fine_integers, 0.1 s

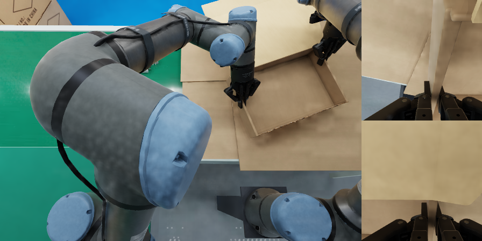R 551 -547 158, -37 -14 -92, 35 -94 0, 9. L 370 -214 148, -47 -19 -86, 36 -93 0, 9. Camera 55 12 833, 34 0 -94, 0 -100 0
55141,-54689,15771,29639,5399,-6063,937,36973,-21355,14808,28854,5385,-7901,912

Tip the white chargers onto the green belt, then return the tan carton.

54132,-59102,12354,29313,5551,-7185,0,35452,-25765,12343,28538,5477,-8964,23
